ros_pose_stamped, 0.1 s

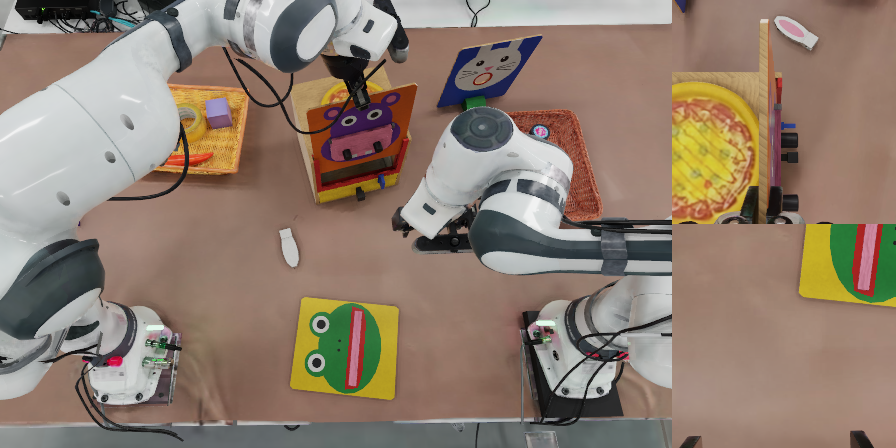R 171 -155 274, -3 0 -100, -3 100 0, 84. L 393 -26 399, 4 -26 -96, -97 -25 3, 6. Camera -98 23 1034, 35 0 -94, -1 -100 -1
right_pose: {position: {x: 0.1710, y: -0.1555, z: 0.2739}, orientation: {x: 0.017, y: -1.000, z: 0.000, w: 0.013}}
right_gripper: {position: 0.0838}
left_pose: {position: {x: 0.3925, y: -0.0259, z: 0.3987}, orientation: {x: 0.784, y: -0.607, z: 0.096, w: 0.092}}
left_gripper: {position: 0.0055}

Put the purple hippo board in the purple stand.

right_pose: {position: {x: 0.1439, y: -0.1105, z: 0.2597}, orientation: {x: -0.004, y: -1.000, z: 0.004, w: 0.018}}
right_gripper: {position: 0.0843}
left_pose: {position: {x: 0.3943, y: -0.0312, z: 0.4400}, orientation: {x: 0.788, y: -0.601, z: 0.104, w: 0.079}}
left_gripper: {position: 0.0000}
